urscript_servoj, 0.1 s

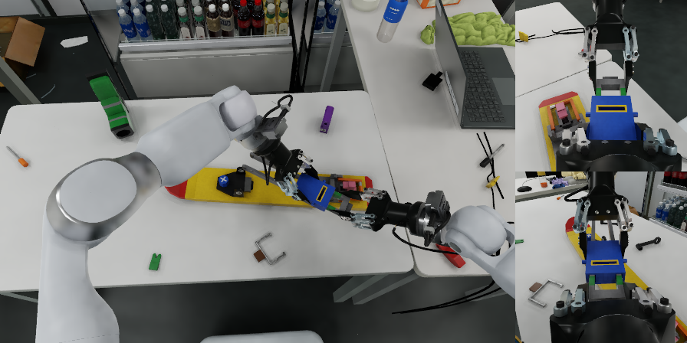R joints -8 12 -48 105 60 -9 -28, 482 -162 132, 42 75 -51, 87 -49 -1, 48. L joints 149 82 -85 -50 -69 -11 70, 513 -108 129, -35 -62 -70, -87 49 0, 60. Camera 168 37 896, 47 -1 -88, -3 -100 0
servoj([-0.1346, 0.2176, -0.8444, 1.8361, 1.0424, -0.1580, -0.4939]) # right
rq_move(119) # right
servoj([2.6011, 1.4259, -1.4917, -0.8729, -1.2100, -0.1885, 1.2151]) # left
rq_move(85) # left

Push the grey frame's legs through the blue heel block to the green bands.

servoj([-0.1370, 0.2223, -0.8440, 1.8294, 1.0505, -0.1490, -0.5006]) # right
rq_move(159) # right
rq_move(126) # left
